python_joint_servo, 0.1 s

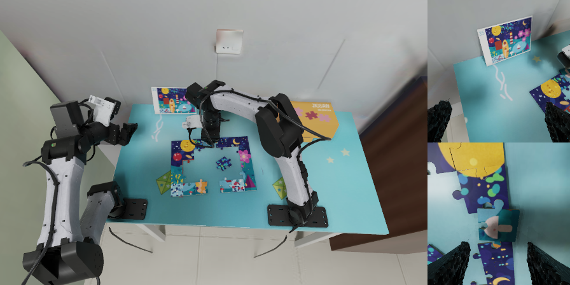R joints 47 124 100 -65 0 -42, 283 -2 41, 0 0 -100, 100 -2 0, 58. L joints 15 37 40 -43 31 23, 231 282 198, 76 -33 -57, -39 -92 1, 94. Camera -195 -25 826, 50 1 -87, 4 -100 1
right.servo_j([0.822, 2.170, 1.749, -1.142, 0.002, -0.738])
right.gripper.move(0.058)
left.servo_j([0.267, 0.643, 0.691, -0.759, 0.541, 0.404])
left.gripper.move(0.094)

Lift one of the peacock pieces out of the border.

right.servo_j([0.825, 2.183, 1.748, -1.126, 0.004, -0.721])
right.gripper.move(0.059)
